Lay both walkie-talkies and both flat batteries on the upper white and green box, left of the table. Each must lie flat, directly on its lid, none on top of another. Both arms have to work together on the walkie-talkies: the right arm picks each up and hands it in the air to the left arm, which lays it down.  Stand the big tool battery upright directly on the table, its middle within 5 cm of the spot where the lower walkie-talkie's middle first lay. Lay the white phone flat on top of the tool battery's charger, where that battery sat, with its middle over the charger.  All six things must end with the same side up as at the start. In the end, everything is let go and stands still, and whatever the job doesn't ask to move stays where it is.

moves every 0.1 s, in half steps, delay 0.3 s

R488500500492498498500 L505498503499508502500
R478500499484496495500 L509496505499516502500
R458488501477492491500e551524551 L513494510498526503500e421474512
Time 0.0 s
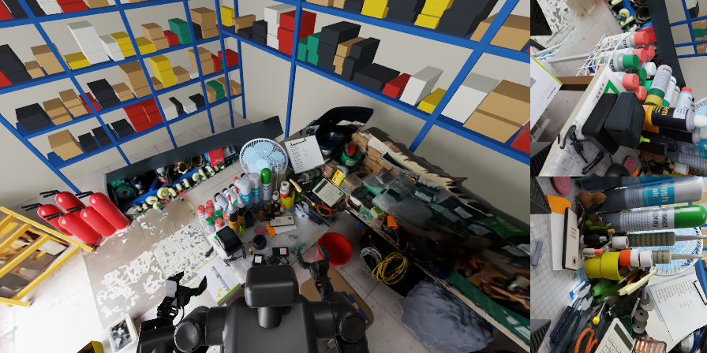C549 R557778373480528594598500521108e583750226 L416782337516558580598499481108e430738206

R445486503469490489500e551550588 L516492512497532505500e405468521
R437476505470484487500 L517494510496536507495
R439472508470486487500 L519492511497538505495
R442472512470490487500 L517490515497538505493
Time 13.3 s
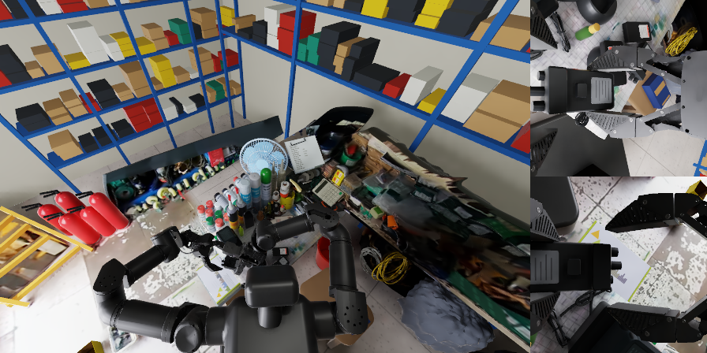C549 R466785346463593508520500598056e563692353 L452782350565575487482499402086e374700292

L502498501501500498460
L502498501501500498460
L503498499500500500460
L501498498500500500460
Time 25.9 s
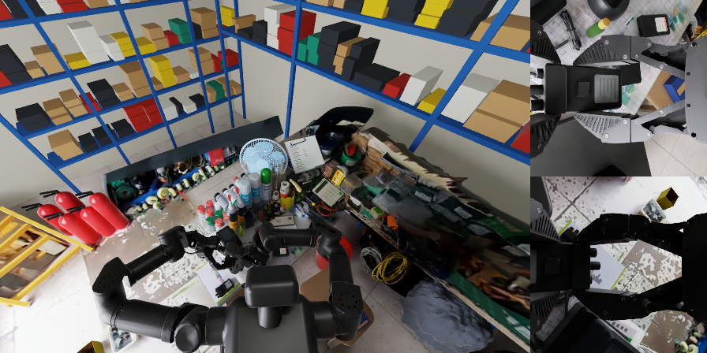C549 R459784348449586510520500598056e569725348 L451784350554583489481500402056e374700292

hold
hold
R503502502
R502502501
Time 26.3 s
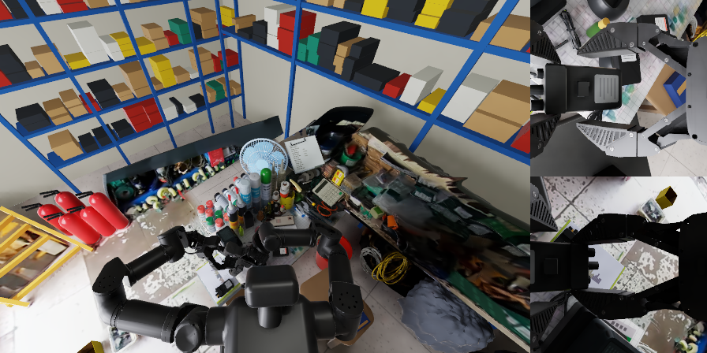C549 R459784348449586510520500598079e569725348 L451784350554583489481500402056e374700292

R514484499
R524466498
R540456514500498500500 L487506499500496500490
R553458524 L472510497500490500490
R556462531 L467512497500488500490
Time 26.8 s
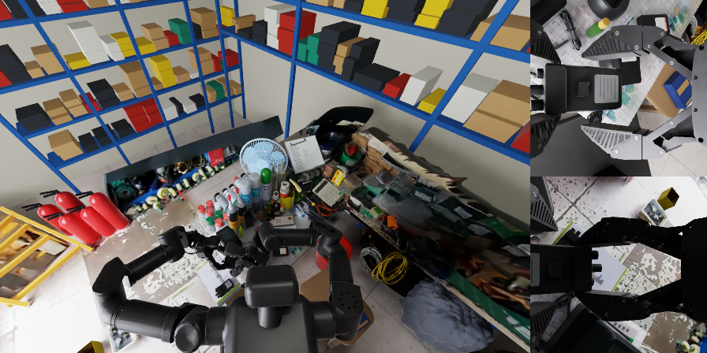C549 R461782347450586510520500598079e570724348 L451784350554583489481500402056e373700291

R553480536502498501500 L456514495500486500490
R555494544501496498500 L441518493500482500490
R559502549 L434522494498476499490
R535500532 L462512498498486499490
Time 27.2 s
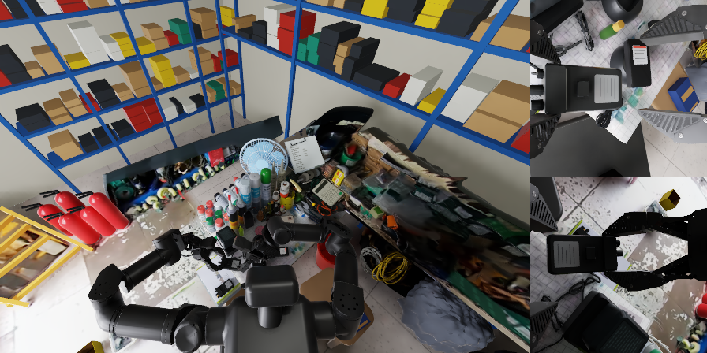C549 R470775351450586509518500598079e579719348 L446786349554584493487500401056e372703286

R536500530500498500506 L462514498500486500490
R545504534500496500506e547478488 L446520496501482498490
R560504552501500498500e556472484 L431526495501476498490
R537502531 L458516496500486500490
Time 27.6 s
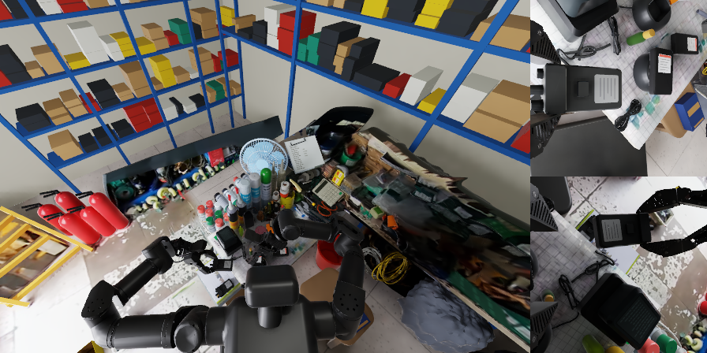C549 R480776358451587508516500599079e587717346 L435790348555584499499500400056e371708276

R537502531501498498500 L465522500500486500490
R546504536 L453534505500480500490
R560504552503498499500 L439546501498474499490
R537502528 L463528499498484499490
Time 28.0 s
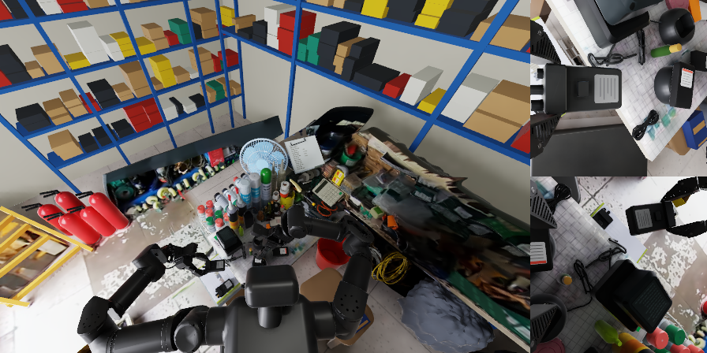C549 R488776365451587507514500599084e595714344 L425794348554584506511500401056e371712267

R537504528 L472532504500486500490
R544504535498496499500 L470546512501480498490
R561506550 L460562509498476499490
R537504531 L476540502497486501490
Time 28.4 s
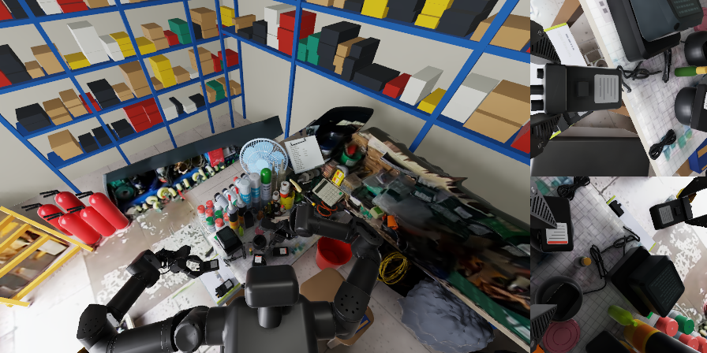C549 R497777373451587506512500599084e602712340 L415801349553584514525500403056e372714264

R537504528501500498505 L484542507499488502490
R545504538501496498505 L484554519500484500490
R562506553 L479570513497482501490
R537504531 L485546503497490501490
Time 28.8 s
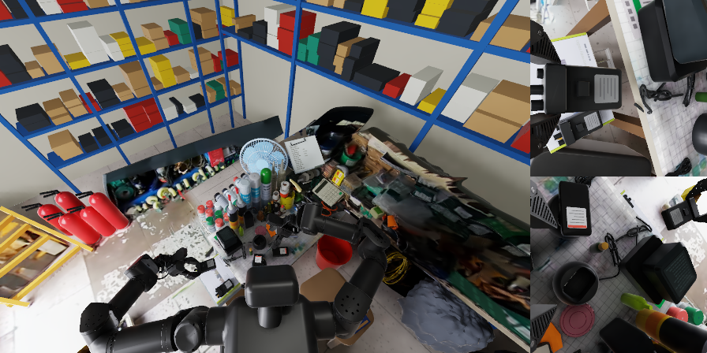C549 R506778379452588505510500599085e607709338 L410810351551584521538500407056e371713267

R538504529499498497500 L489548503497490501490
R545504538 L493558519500484500490
R562506553501498498500 L491574516496486502490
R538504529 L494552499496492502490
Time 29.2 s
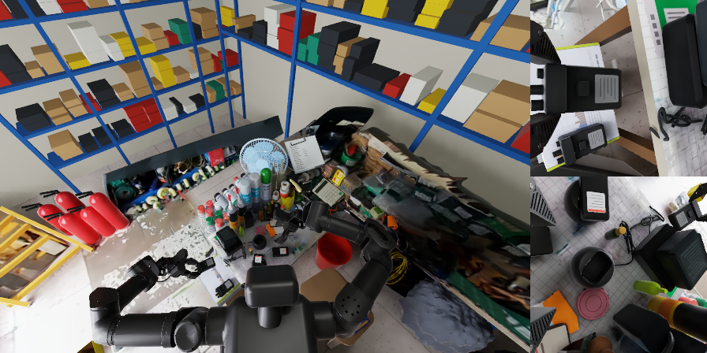C549 R515779386453588504508500600089e611707335 L407820355548583526547500412056e371710278

R537504531e507508492 L494550503497492501490
R545504538501498498500e506510494 L493558519501486498490
R559508549501498498500 L492572521500484500490
R536504530 L494548506497490501490
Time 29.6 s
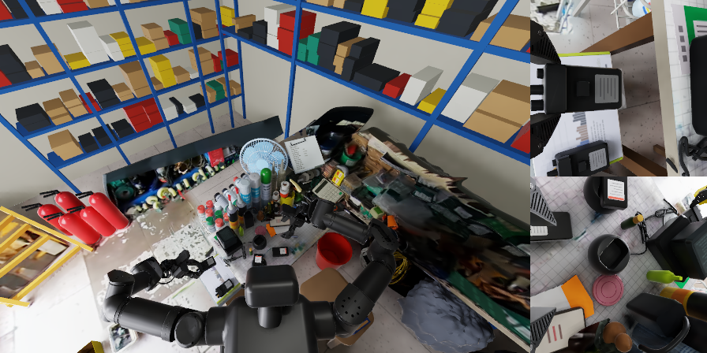C549 R524780394454589503506500600089e613706333 L405831358545584530556500417056e374710292

R538506529498500499506 L500546504499494502490
R545504538498498499506 L503558515500492500490
R554506546501500498505 L506568510
R534504529 L502548504500498500490
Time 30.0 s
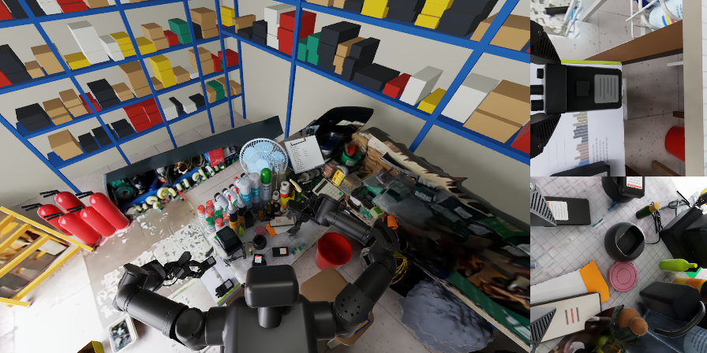C549 R532781401454589502504500600089e614707332 L404842362542584534563500422056e378717300

R528504523501498498500 L500520500
R528504523
R525502524 L502498504
R519502518 L502498504
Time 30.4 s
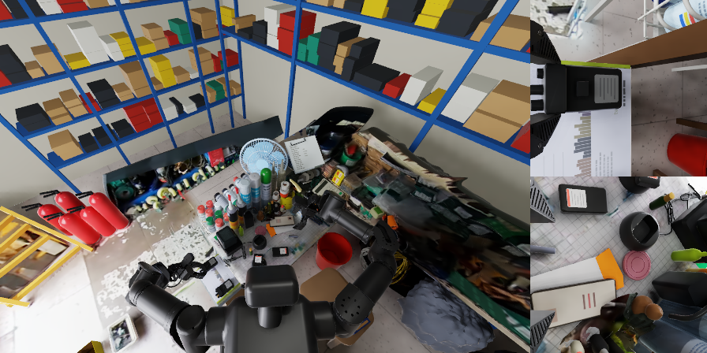C549 R541782407455589501503500600094e614707333 L404852364541584535565500424056e383726305

R514502515500498500500 L502498504
R512502512
R508502510
R509502508
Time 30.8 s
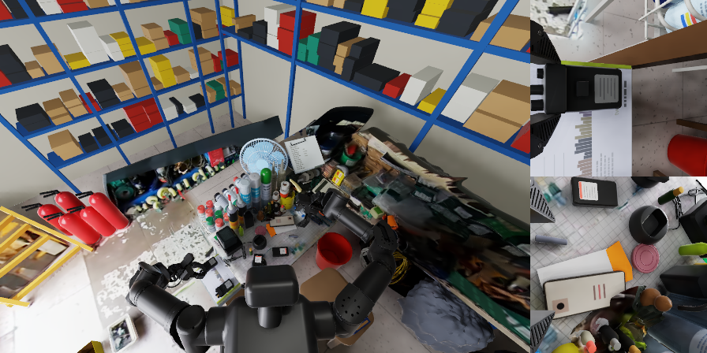C549 R546782411456590501502500600094e613707333 L404852364541584535565500424056e383726304

R508502507
R508502507
R506502506
R504502505500498500500
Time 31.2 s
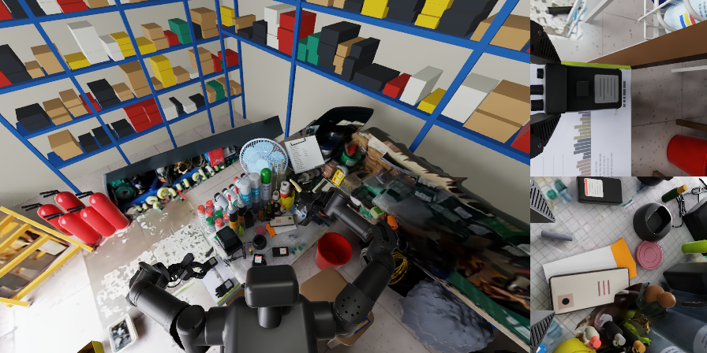C549 R548782413456590501502500600094e612707334 L405852364541584536565500424056e383726305

hold
hold
hold
hold
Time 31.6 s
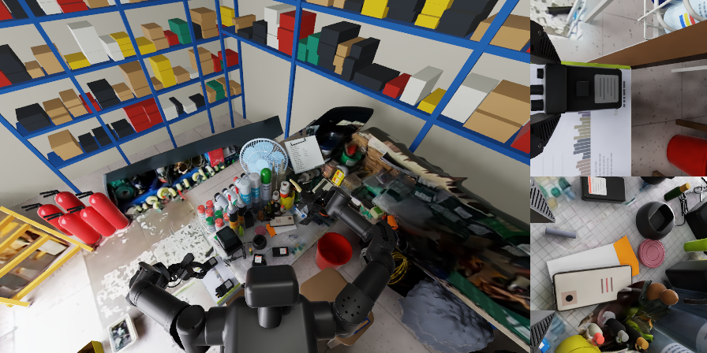C549 R550782415456590501501500600094e612707334 L405852364541584536565500424056e383726305

L500512500
L500522500
L499528495
L498530496
L498518496500500500518
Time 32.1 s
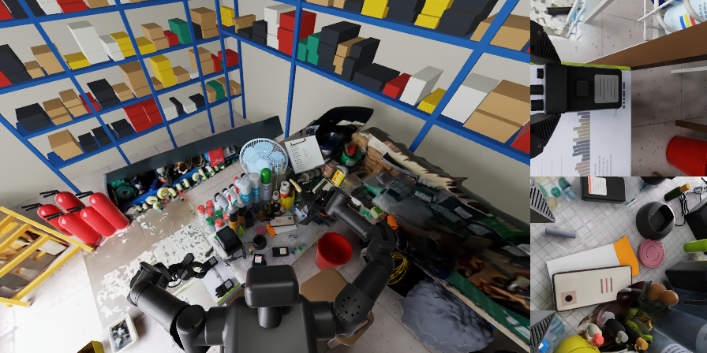C549 R549782415456590501501500600094e612707334 L405854365541584536566500425056e384728305

L499506497500500500518
L498502496500500500516
L497502498500500500508
L497502498
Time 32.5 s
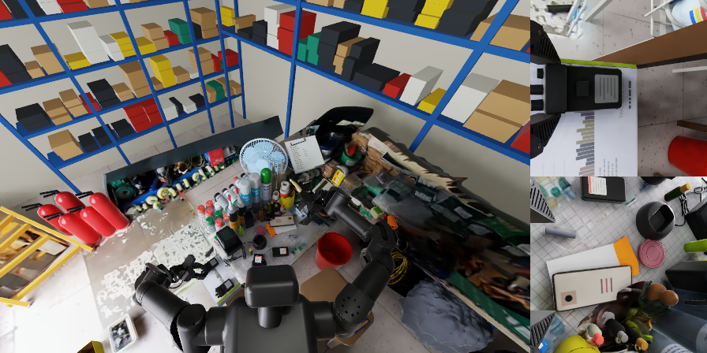C549 R549782415456590501501500600094e612707334 L405858364542583536566500425060e387733305

hold
hold
hold
L492478493
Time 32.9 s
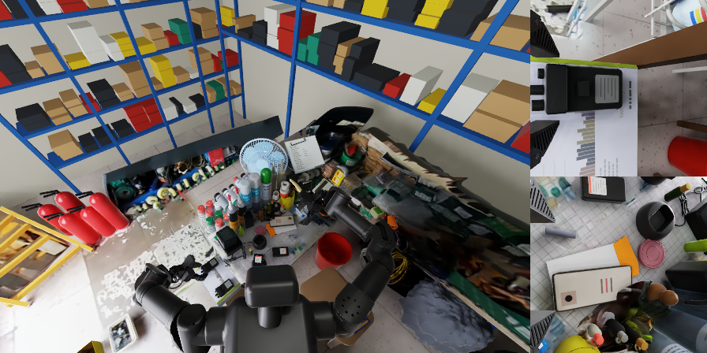C549 R549782415456590501501500600094e612707334 L405858364542583537566500425071e386732305

L488454488
L489418484496490502500
L503394479492482502500
L528380484492472502500
L543382486488466505500
L554384487489468503500
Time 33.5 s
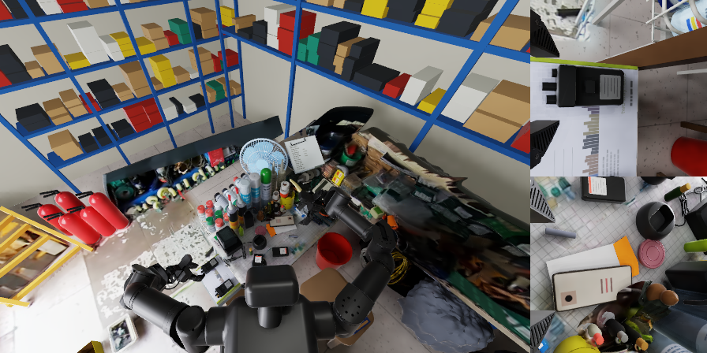C549 R549782415456590501501500600094e612707334 L402848360538586535569499427071e379721298

L541418501497482501500
L540416503497480501500
L532406484487470506505
L546384485487468506505
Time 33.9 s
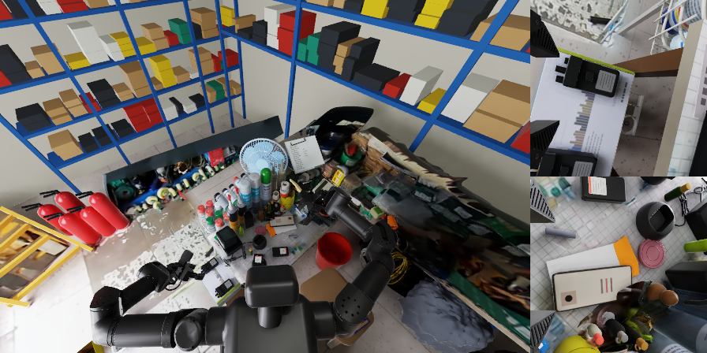C549 R549782415456590501501500600094e612707334 L407828354526591533583496444071e371711275

L555388493491470507505
L538432499497484505500
L537442496495486504500
L527460493494486503500
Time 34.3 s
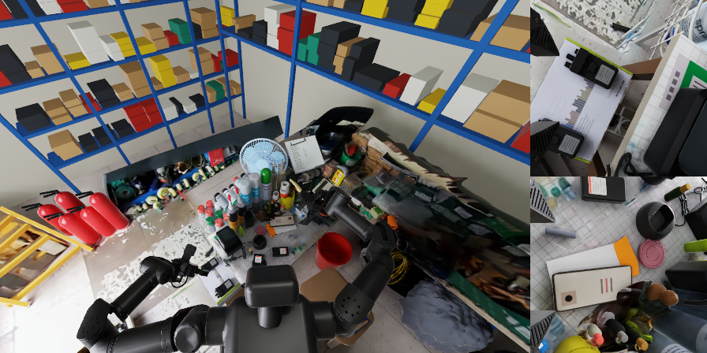C549 R549782415456590501501500600094e612707334 L414810350516595528593495464074e372714265

L553454501495488504500
L584446496493482505500
L588458496493488505500
L575480498495494504500
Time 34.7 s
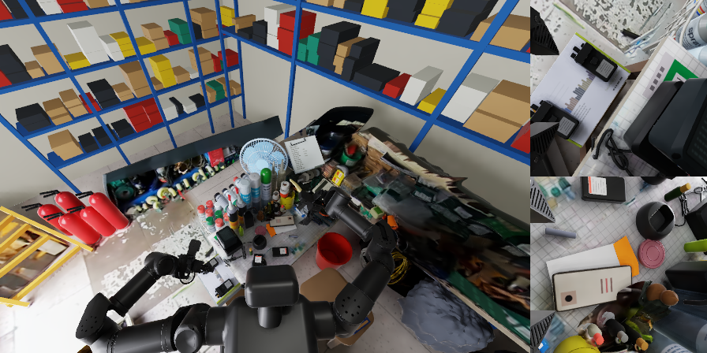C549 R549782415456590501501500600094e612707334 L422799349510596525597496476076e371711270

L570488499496496502500
L550494497
L551496500497498501500
L562492504
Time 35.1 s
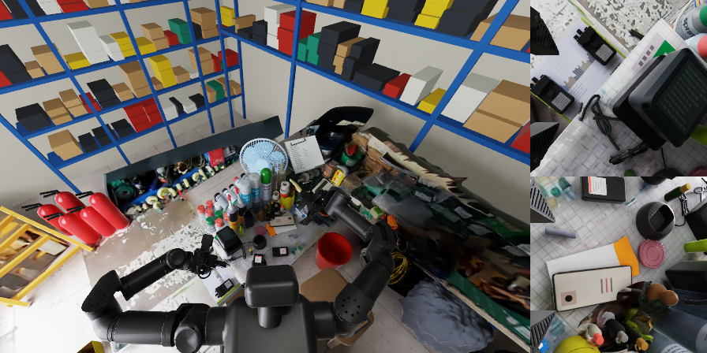C549 R549782415456590501501500600094e612707334 L438791350505597522599498485076e372703283

L572490503499498502500
L550494502
L551494500497498501500
L563492502
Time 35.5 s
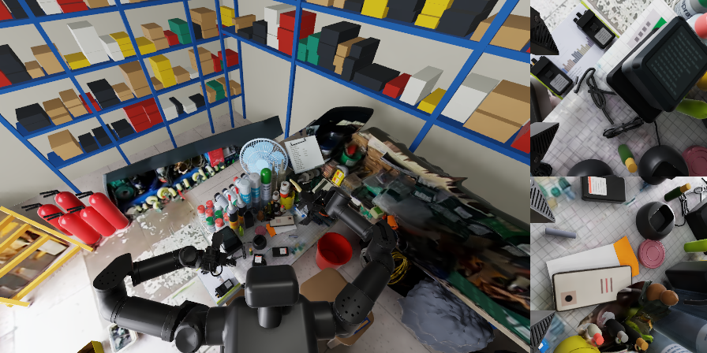C549 R549782415456590501501500600094e612707334 L450789351504598521599498487076e375696296

L574490504499498502500
L552494503
L552494503498498499500
L562492504497496501500
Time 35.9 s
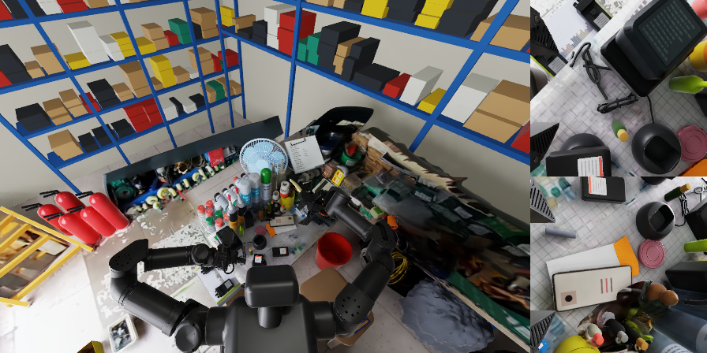C549 R549782415456590501501500600094e612707334 L462787351503598520599499490076e382691309

L569490508
L552492507500498500500
L541494505
L538496506499496502500
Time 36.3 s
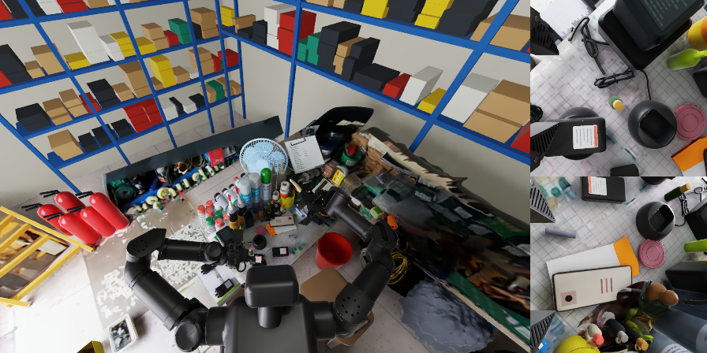C549 R549782415456590501501500600094e612707334 L474786352502598518600499492076e392689321

L536496505
L530496504
L521496503e514518513
L517498503498498499500e508520510
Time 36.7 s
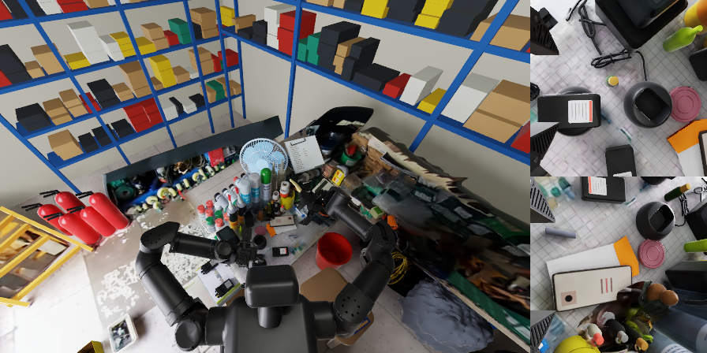C549 R549782415456590501501500600094e612707334 L483785353501598518600500493076e400688328

L517500503
L512498503
L511498502
L511498502499498502500
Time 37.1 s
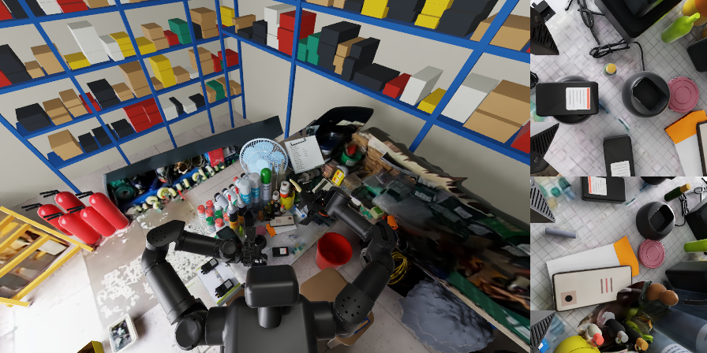C549 R549782415456590501501500600094e612707334 L488784353501598517600500494076e403690331

L511500502e509516508
L510498503e504518505
L504500500
hold
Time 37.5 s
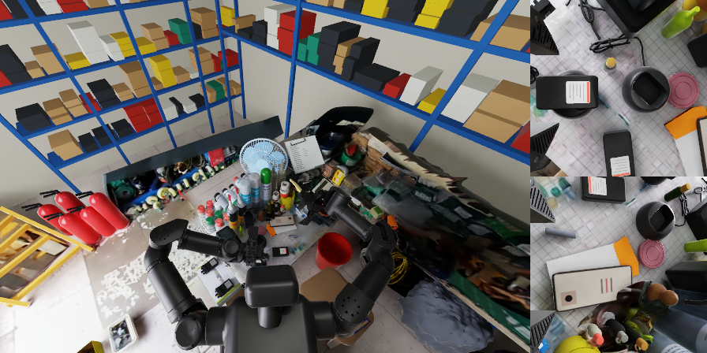C549 R549782415456590501501500600094e612707334 L490784354501599517600500494076e405690333

hold
hold
L500516504
L500532507
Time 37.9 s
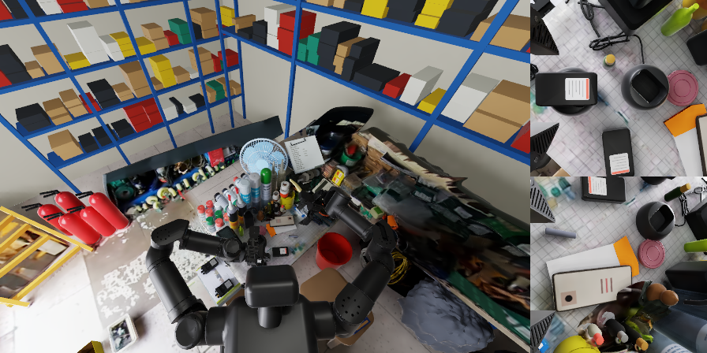C549 R549782415456590501501500600094e612707334 L491783354501599517600500494076e406693333

L500556504
L500568504
L499566502
L499554502
L499544502
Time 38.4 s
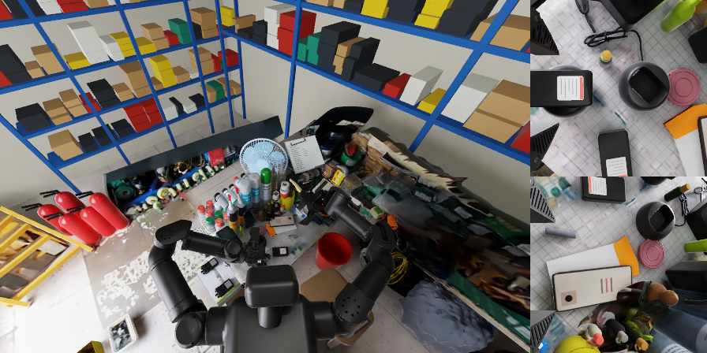C549 R549782415456590501501500600094e612707334 L491791355501598518600500494076e407696335

L499540502
L499524502500498500460
L498508499500498500460
L500500500500500500460
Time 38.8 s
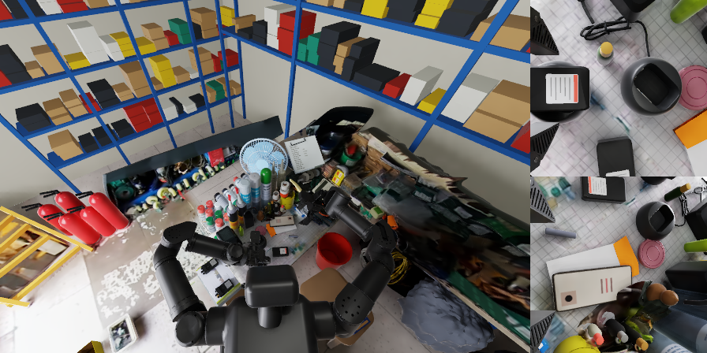C549 R549782415456590501501500600094e612707334 L491801356501599517600500495076e409701336

L500500500500500500460
L500500500500500500460
L500500500500500500460
L498486499
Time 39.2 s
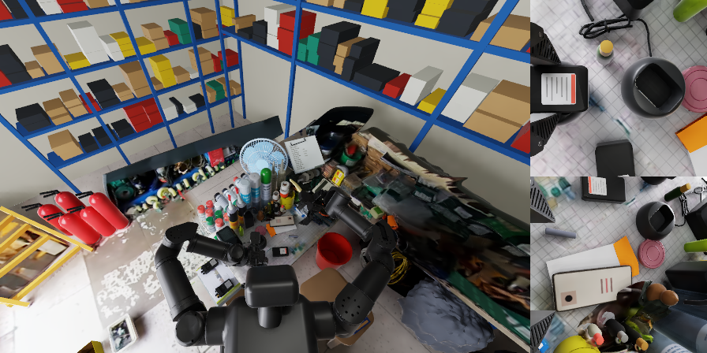C549 R549782415456590501501500600094e612707334 L491803356501599517600500495053e410702337

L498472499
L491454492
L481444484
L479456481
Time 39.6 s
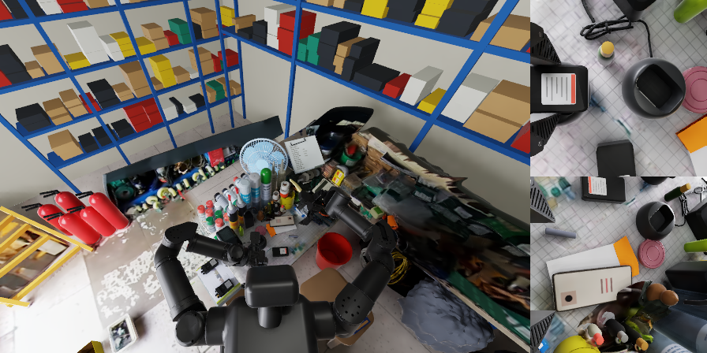C549 R549782415456590501501500600094e612707334 L491801356500599517600500495053e409701336

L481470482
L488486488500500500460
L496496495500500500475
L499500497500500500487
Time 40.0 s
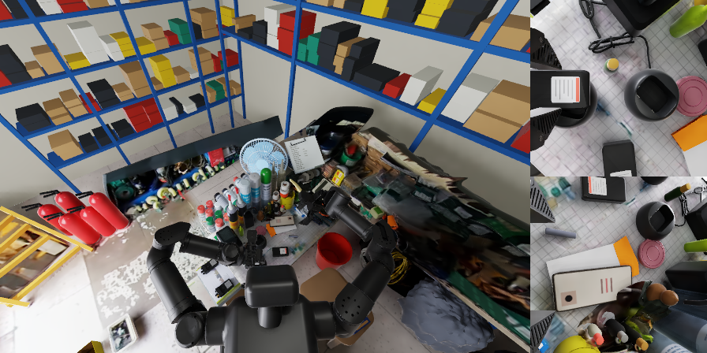C549 R549782415456590501501500600094e612707334 L488793353501599517600500495035e405697333

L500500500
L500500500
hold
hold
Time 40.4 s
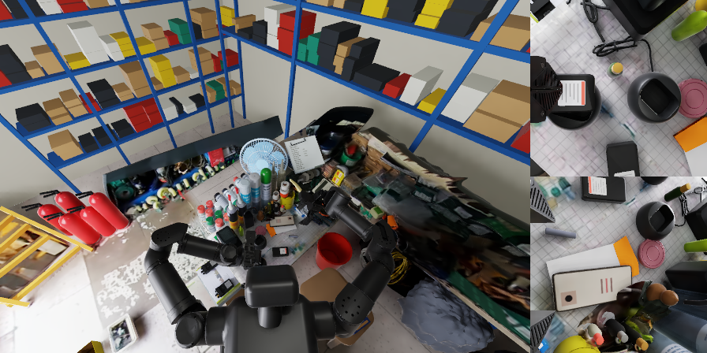C549 R549782415456590501501500600094e612707334 L487792352501599517600500495000e403696332

L500500500500500500540
L500500500500500500540
L500500500500500500540
L500500500500500500540
L500500500500500500540
L500500500500500500534
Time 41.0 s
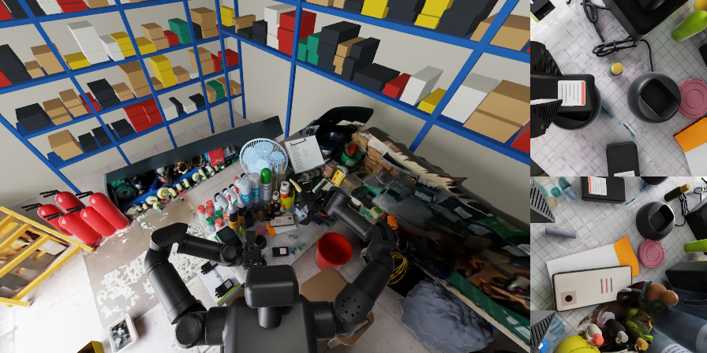C549 R549782415456590501501500600094e612707334 L487792352501599517600500495030e403696332

L500500500500500500520
L500500500500500500509
hold
hold
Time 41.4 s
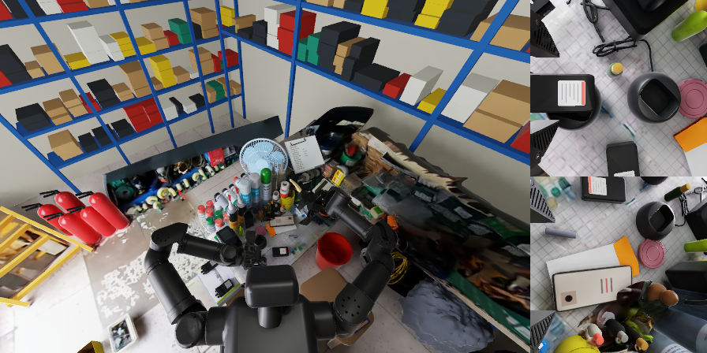C549 R549782415456590501501500600094e612707334 L487792352501599517600500495074e403696332

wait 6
L506510501502500504500
L511522504505502507500
L510538503503502506500
L502546504
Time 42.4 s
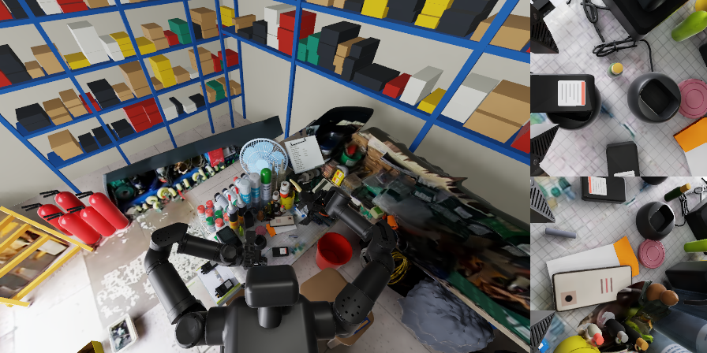C549 R549782415456590501501500600094e612707334 L487792352500598518600500496079e404697332

L499544502
L499540502
L499522502500500500460
L500510500500500500460
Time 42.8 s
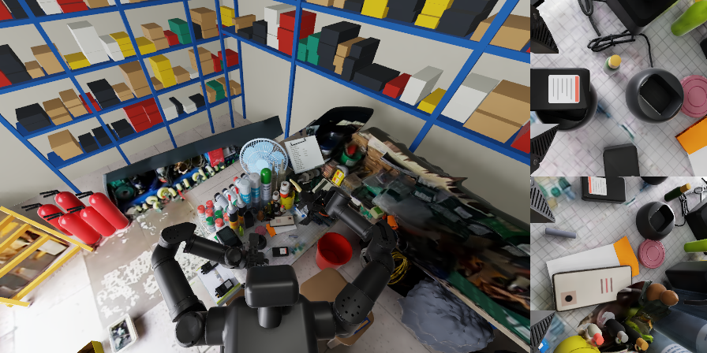C549 R549782415456590501501500600094e612707334 L488799353497598520600504495079e408700336

L502502501500500500460
L500500500500500500460
L500498500500500500460
L500498500500500500460
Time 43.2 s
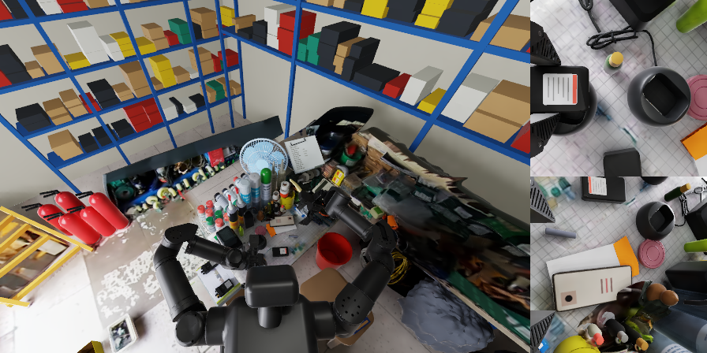C549 R549782414456590501501500600094e612707334 L488802354497598520600504495054e409702336

L500498500500500500460
L498484499
L499470497
L492454493
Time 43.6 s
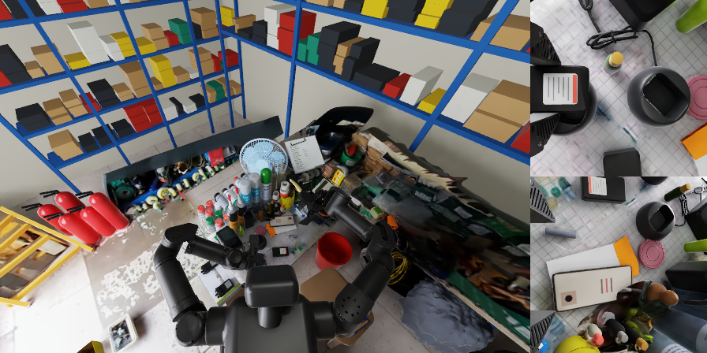C549 R549782415456590501501500600094e612707334 L488802354497598520600504495053e409701336

L483444485
L480454483
L482470483
L489488487
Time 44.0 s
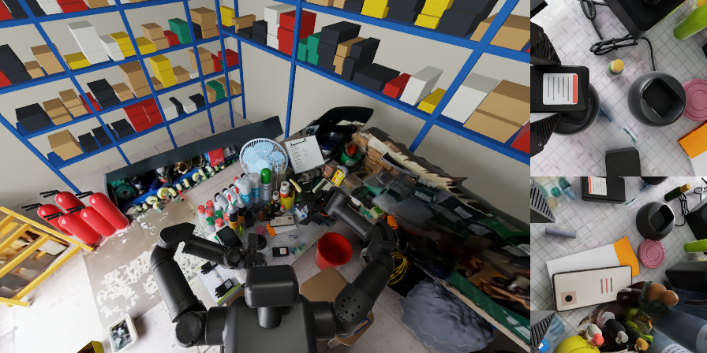C549 R549782415456590501501500600094e612707334 L486796352497598520600504495053e407699334

L496496495e499486497
Le502488501
hold
hold
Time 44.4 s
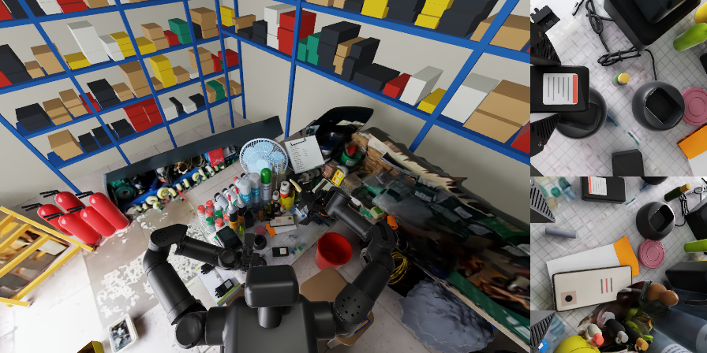C549 R549782415456590501501500600094e612707334 L483791349497598520600504495053e402696331

hold
L477502491500496500490
L453506486498490499490
L434510482498484499490
L431510480500482500490
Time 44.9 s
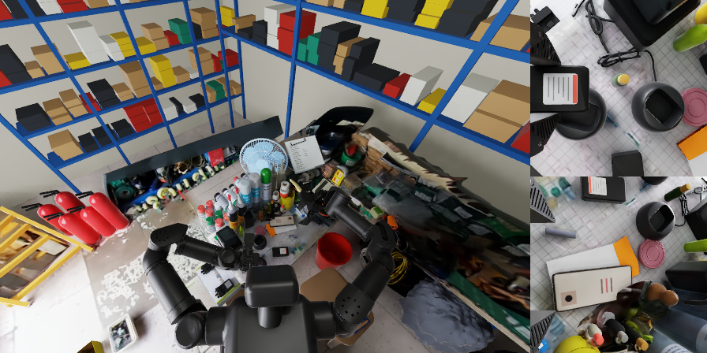C549 R549782415456590501501500600094e612707334 L483791349497598520600504495053e401695330

L428510476498484499490
L452506483498490499490
L451506485500488500490
L438508482500486500490
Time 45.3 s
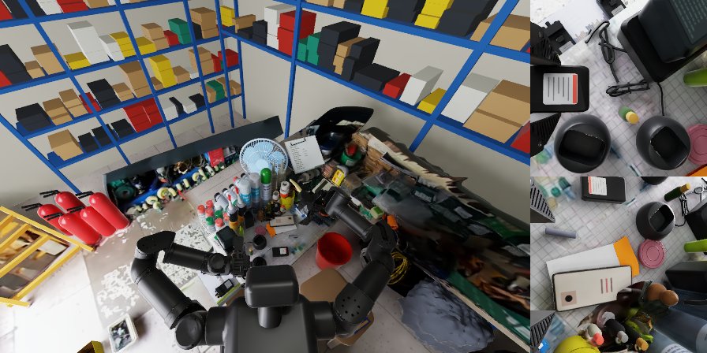C549 R549782415456590501501500600094e612707334 L470793346496598519600503506053e391696322

L427512478498482499490
L449508484498488499490
L449510484498488499490
L439510485501486498490
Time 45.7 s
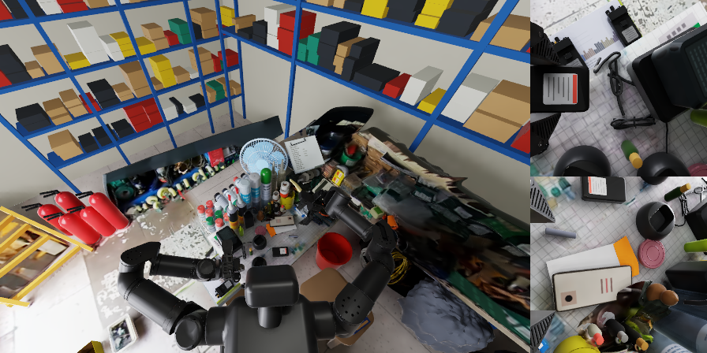C549 R549782415456590501501500600094e612707334 L458794343494598519599503515053e382699310

L429514479500482500490
L451510485500486500490e480520428
L455520490498486499490
L446530494499484497490
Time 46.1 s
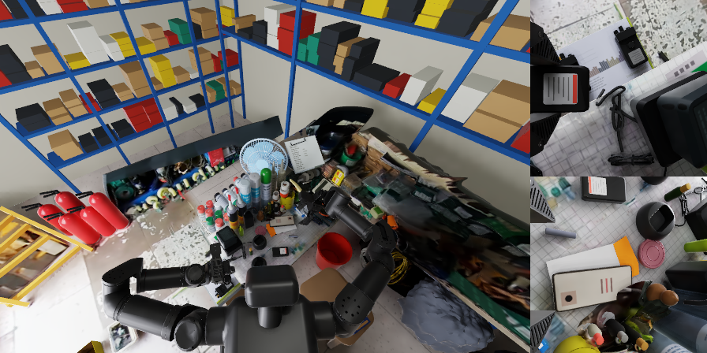C549 R549782415456590501501500600094e612707334 L446796340493598518597502524053e374703294

L433540491498480499490
L453528493500486500490
L462536498500486500490
L461552503499484497490
